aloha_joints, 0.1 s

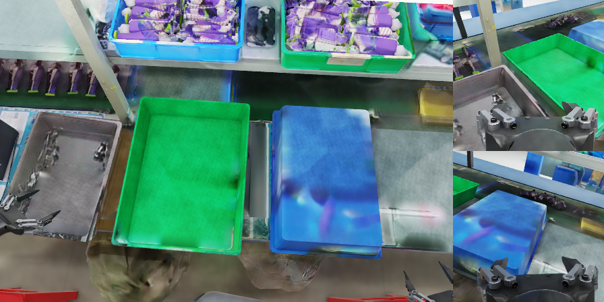R joints -129 59 102 127 42 -19 -51, 296 -440 234, 84 24 -49, 38 -90 22, 90. L joints 125 -41 -111 -95 -39 24 75, 295 563 256, 71 -41 -57, -49 -87 1, 90. Camera 96 37 1227, 40 7 -91, 17 -99 0
[2.183, -0.714, -1.936, -1.654, -0.686, 0.417, 1.303, 1.00, -2.253, 1.023, 1.788, 2.212, 0.727, -0.336, -0.884, 1.00]

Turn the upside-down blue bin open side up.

[2.183, -0.714, -1.936, -1.654, -0.686, 0.417, 1.303, 1.00, -2.237, 1.156, 1.630, 2.263, 0.549, -0.080, -0.798, 1.00]
